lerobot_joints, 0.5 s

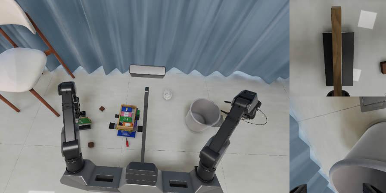R joints -48 136 -85 -11 71 76, 387 -585 296, 59 45 -66, -80 27 -53, 65. L joints 24 135 -59 -20 0 98, 270 520 156, -5 23 -97, -98 -21 0, 6. Camera -122 -13 1284, 49 1 -87, 6 -100 2
{"right_j1.pos": -47.7, "right_j2.pos": 135.6, "right_j3.pos": -85.1, "right_j4.pos": -10.9, "right_j5.pos": 71.2, "right_j6.pos": 75.7, "right_grip.pos": 69, "left_j1.pos": 23.7, "left_j2.pos": 135.2, "left_j3.pos": -59.5, "left_j4.pos": -19.9, "left_j5.pos": 0.1, "left_j6.pos": 97.5, "left_grip.pos": 6}

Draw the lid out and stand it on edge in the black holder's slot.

{"right_j1.pos": -51.1, "right_j2.pos": 140.6, "right_j3.pos": -89.1, "right_j4.pos": -1.8, "right_j5.pos": 63.6, "right_j6.pos": 65.8, "right_grip.pos": 69, "left_j1.pos": 24.0, "left_j2.pos": 135.4, "left_j3.pos": -59.7, "left_j4.pos": -20.0, "left_j5.pos": 0.4, "left_j6.pos": 97.7, "left_grip.pos": 0}
